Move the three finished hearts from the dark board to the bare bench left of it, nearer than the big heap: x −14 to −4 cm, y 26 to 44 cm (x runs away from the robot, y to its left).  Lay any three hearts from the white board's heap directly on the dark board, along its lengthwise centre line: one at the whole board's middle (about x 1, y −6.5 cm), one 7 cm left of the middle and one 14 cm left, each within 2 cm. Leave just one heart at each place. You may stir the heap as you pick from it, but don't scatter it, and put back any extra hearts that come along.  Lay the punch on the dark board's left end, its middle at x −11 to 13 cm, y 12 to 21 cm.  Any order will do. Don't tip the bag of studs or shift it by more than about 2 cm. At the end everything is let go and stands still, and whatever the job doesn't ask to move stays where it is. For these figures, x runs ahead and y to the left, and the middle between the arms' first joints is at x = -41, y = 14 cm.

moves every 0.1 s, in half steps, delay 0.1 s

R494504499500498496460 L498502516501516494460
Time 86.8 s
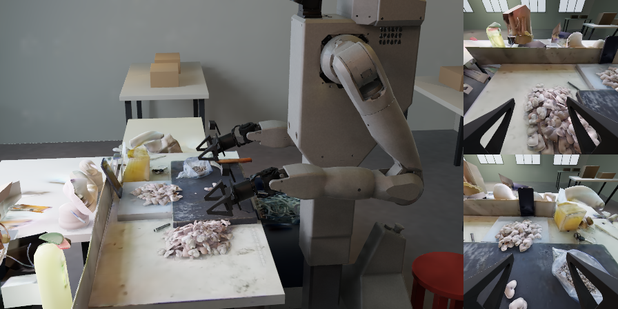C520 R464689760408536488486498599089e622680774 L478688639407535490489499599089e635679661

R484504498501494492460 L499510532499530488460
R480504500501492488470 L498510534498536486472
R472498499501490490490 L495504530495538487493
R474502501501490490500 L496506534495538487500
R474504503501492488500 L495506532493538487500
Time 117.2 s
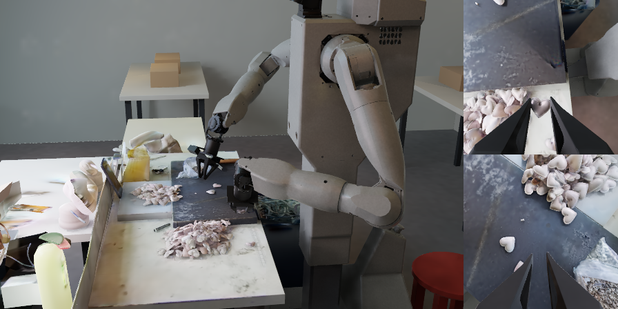C520 R469712751470589467431503572023e539624854 L506711675496587549600503502033e606673604

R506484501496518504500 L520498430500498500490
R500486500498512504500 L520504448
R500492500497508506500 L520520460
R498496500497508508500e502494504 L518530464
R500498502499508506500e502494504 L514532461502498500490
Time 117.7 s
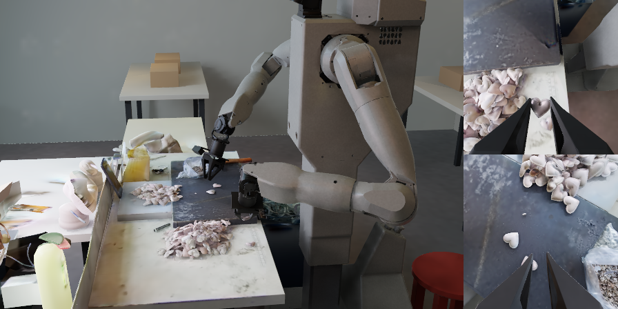C520 R473713751467589469439505579023e542624855 L509711664495587550600504502033e613668598

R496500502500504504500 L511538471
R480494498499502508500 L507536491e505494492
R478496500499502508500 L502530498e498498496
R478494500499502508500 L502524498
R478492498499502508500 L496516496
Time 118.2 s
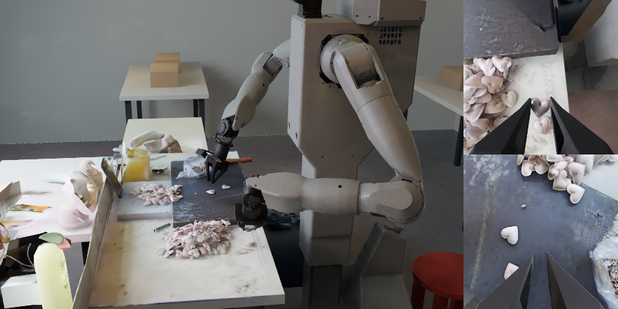C520 R476716752467589470440505580023e542624856 L512720660496586550600503503033e617666597

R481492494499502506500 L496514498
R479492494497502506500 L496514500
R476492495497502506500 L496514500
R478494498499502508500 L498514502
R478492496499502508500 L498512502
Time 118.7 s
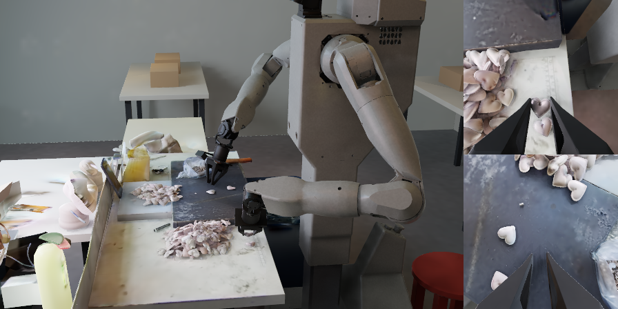C520 R476718752467589470440505580023e542625855 L512723658495587550600504503033e617666597

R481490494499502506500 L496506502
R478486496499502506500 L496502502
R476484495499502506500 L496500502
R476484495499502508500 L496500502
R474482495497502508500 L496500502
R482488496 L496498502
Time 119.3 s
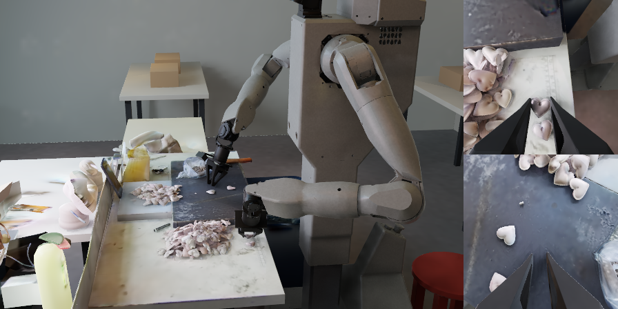C520 R476719752466589470440505580023e542625855 L512725658495587550600504503033e617667598

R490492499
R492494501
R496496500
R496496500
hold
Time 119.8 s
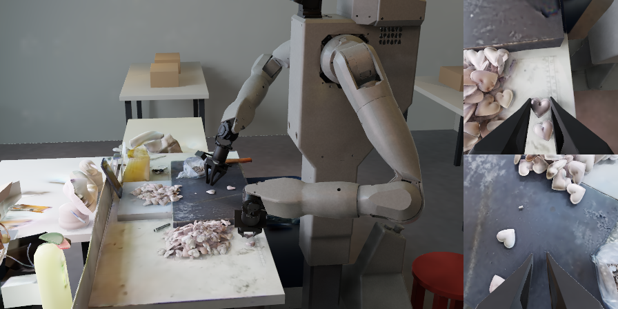C520 R475718752465589469441505580023e542625855 L511725659495587550600504503033e617667598

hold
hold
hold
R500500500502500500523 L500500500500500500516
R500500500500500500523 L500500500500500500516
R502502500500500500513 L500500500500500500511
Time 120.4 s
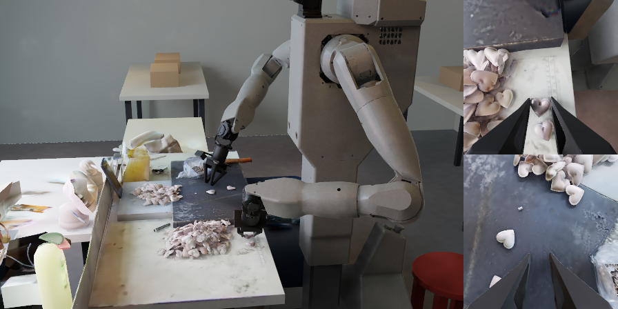C520 R475718752465588469441504581038e542625855 L511725659495587550600504503040e617667598

R502500500
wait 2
R500486500 L500478500
R500470500 L500456500
R498454498500492500500 L500432504
R496446504500486500500 L499416510502500500500
